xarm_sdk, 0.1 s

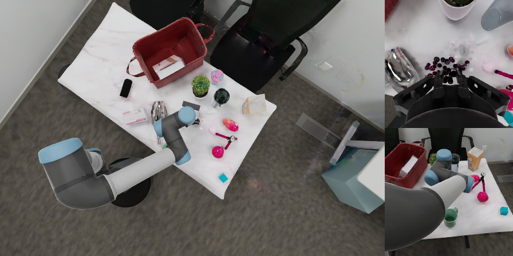R 362 449 91, -1 0 -100, 100 -7 -1, 33. Camera 401 364 1154, 0 4 -100, 98 21 1
arm.set_servo_cartesian([361.7, 448.8, 91.2, -179.5, 0.3, 85.8])
arm.set_gripper_position(327)

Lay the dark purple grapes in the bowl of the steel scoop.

arm.set_servo_cartesian([352.7, 450.7, 100.3, -180.1, 0.1, 106.4])
arm.set_gripper_position(0)
